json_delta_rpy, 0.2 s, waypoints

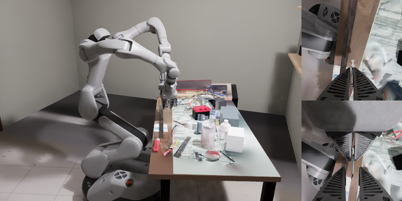R 470 35 118, -20 38 -90, 88 48 0, 40. L 451 74 112, 12 -23 -96, 88 48 0, 8. Camera 972 -1666 815, -32 88 -34, 94 34 0

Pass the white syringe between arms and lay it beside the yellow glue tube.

{"right": {"position": {"x": 0.2, "y": -0.1, "z": -7.0}, "rotation": {"roll": -0.3, "pitch": -0.1, "yaw": -0.3}, "grip": 0.34}, "left": {"position": {"x": 0.1, "y": -0.1, "z": -0.1}, "rotation": {"roll": 0.0, "pitch": 0.0, "yaw": -0.1}, "grip": 0.00}}
